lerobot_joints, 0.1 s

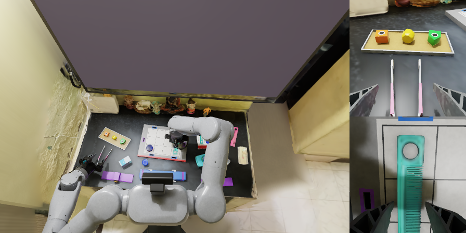R joints 23 -80 -59 -92 10 -19 35, 397 -79 30, 0 0 -100, 11 99 0, 35. L joints -20 44 51 -113 -45 5 -26, 286 386 49, 77 -29 -57, -35 -94 0, 63. Camera -88 -43 1285, 48 -2 -88, 1 -100 2
{"right_j1.pos": 22.6, "right_j2.pos": -80.4, "right_j3.pos": -59.1, "right_j4.pos": -91.9, "right_j5.pos": 9.8, "right_j6.pos": -19.0, "right_j7.pos": 35.5, "right_grip.pos": 43, "left_j1.pos": -20.0, "left_j2.pos": 43.8, "left_j3.pos": 50.9, "left_j4.pos": -112.7, "left_j5.pos": -44.6, "left_j6.pos": 5.1, "left_j7.pos": -25.7, "left_grip.pos": 77}

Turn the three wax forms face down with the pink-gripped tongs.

{"right_j1.pos": 25.5, "right_j2.pos": -79.7, "right_j3.pos": -58.6, "right_j4.pos": -93.5, "right_j5.pos": 11.1, "right_j6.pos": -20.2, "right_j7.pos": 36.8, "right_grip.pos": 51, "left_j1.pos": -25.9, "left_j2.pos": 40.1, "left_j3.pos": 59.6, "left_j4.pos": -107.9, "left_j5.pos": -44.4, "left_j6.pos": 2.4, "left_j7.pos": -22.5, "left_grip.pos": 78}
